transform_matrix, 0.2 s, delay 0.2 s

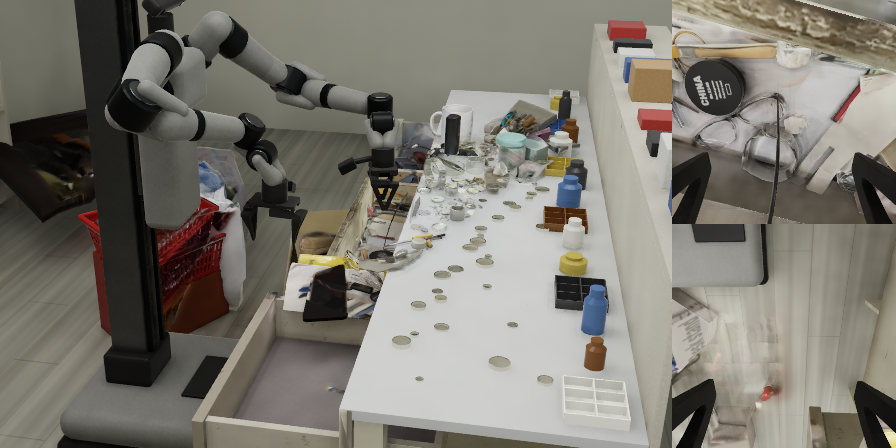R 294 -188 -37, -4 -1 -100, 100 -1 -4, 89. L 492 104 -47, 4 -9 -100, -24 97 -10, 89. Camera 802 -1968 775, -19 90 -39, 98 20 0
right matrix: 0.014 0.999 -0.039 0.294 1.000 -0.015 -0.009 -0.188 -0.009 -0.038 -0.999 -0.037; gripper: 0.089
left matrix: -0.971 -0.235 0.036 0.492 -0.238 0.967 -0.089 0.104 -0.014 -0.095 -0.995 -0.047; gripper: 0.089

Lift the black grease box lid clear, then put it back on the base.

left matrix: -0.983 -0.185 0.005 0.511 -0.185 0.983 -0.017 0.035 -0.002 -0.018 -1.000 -0.061
